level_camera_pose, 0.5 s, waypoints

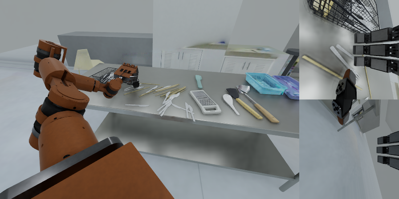R 644 739 -117, 39 81 45, -71 -5 70, 114, tips -129 -30 147, -227 -163 111, -204 -195 108, -177 -221 95. L -117 486 893, 2 100 4, -48 -3 88, 25, tips -133 66 123, -123 95 121, -98 120 121, -74 144 110. Base. Head 53 35. Camera 513, 0 57 82, 100 0 0
R661685221539581545429495570114t500500500i500500500m500500500r500500500 L471622473502600504452497588025t500500500i500500500m500500500r500500500 B500500500 E500500

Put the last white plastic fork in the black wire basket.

R661685221539580545429495570114i502501501m501500501r501501501 L471624473502600504452497588025m499501500r499501500 B500500501
